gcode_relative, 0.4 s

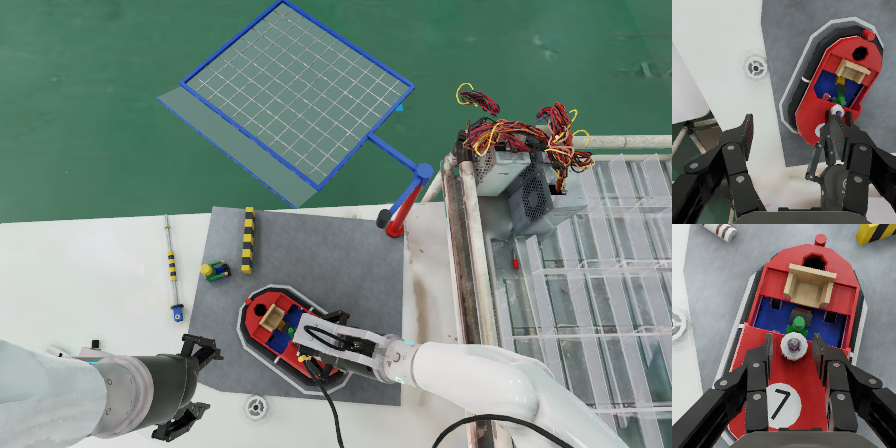R 511 61 101, 18 60 -78, 96 -29 0, 33. L 431 183 270, 4 -11 -99, 98 -18 6, 63. Camera 447 23 918, 34 -3 -94, 3 -100 4

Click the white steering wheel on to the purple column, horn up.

T1 G91 G1 X-5.5 Y-15.9 Z21.0 A0.0 B0.0 C0.0 S33.1
T2 G91 G1 X-17.0 Y-4.2 Z-56.6 A-4.3 B0.8 C7.8 S63.3
